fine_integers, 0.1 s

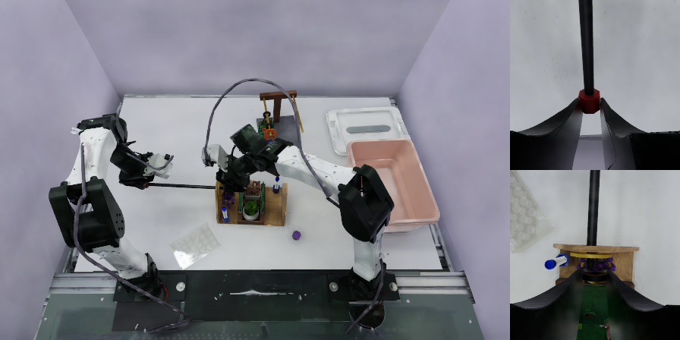R 271 89 124, -1 71 -70, 100 -2 -3, 26. L 280 340 124, -3 -34 -94, -100 6 1, 22. Camera -174 6 948, 52 0 -86, 0 -100 0
27084,8928,12387,-17740,-17185,-7139,2586,27964,34030,12431,19645,-20779,3407,2179

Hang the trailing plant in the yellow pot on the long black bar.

26712,8907,12851,-17790,-17113,-7624,0,27984,34033,12451,19632,-20782,3404,0
